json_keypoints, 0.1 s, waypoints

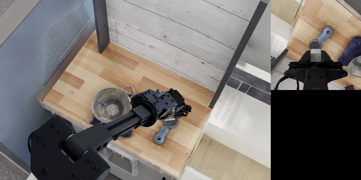R 295 -70 59, 26 0 -96, -53 84 -14, 23. Camera -7 -147 819, 38 21 -90, 49 -87 0
{"arm": {"points": [263.0, -69.9, 174.6, 306.0, -88.1, 61.9, 283.2, -51.9, 55.7]}}

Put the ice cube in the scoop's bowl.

{"arm": {"points": [263.6, -73.3, 164.7, 300.3, -82.8, 50.4, 289.9, -66.0, 47.4]}}
